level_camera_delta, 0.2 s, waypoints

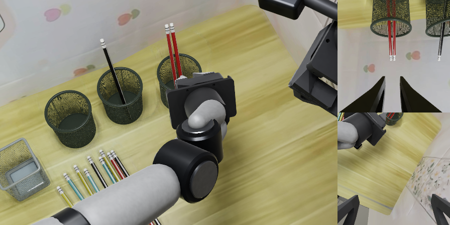R 178 459 282, -11 95 29, 52 -20 83, 89. L 34 672 377, -19 59 79, -97 1 -24, 18. Camera 872, 0 90 43, 100 0 0

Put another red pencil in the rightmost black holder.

done
